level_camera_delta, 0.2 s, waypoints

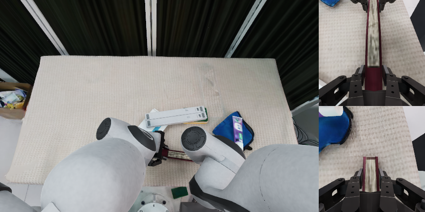R 211 821 95, 34 94 -6, -16 -1 -99, 27. L 38 817 121, 57 82 -8, -15 0 -99, 31. Camera 848, 2 93 37, 100 -2 0

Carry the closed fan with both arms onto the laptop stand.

R500495499500500500473 L500500500500500500469
